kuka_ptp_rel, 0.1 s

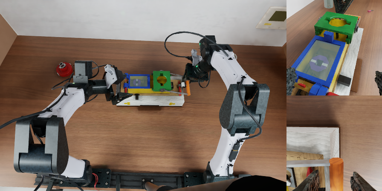R joints 4 120 99 -61 -16 5, 434 -177 102, 12 27 -95, 1 -96 -27, 35. L joints -1 91 51 -12 61 47, 348 101 172, 31 -88 -37, -94 -33 0, 89. Camera -32 33 836, 45 0 -89, 3 -100 2

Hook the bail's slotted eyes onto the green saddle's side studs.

R: PTP_REL {A1 -0.05, A2 -0.08, A3 0.39, A4 -0.59, A5 -0.01, A6 -0.05}
R: GRIP(35.6)
L: PTP_REL {A1 2.59, A2 1.06, A3 1.03, A4 -3.23, A5 0.72, A6 3.40}
L: GRIP(88.9)
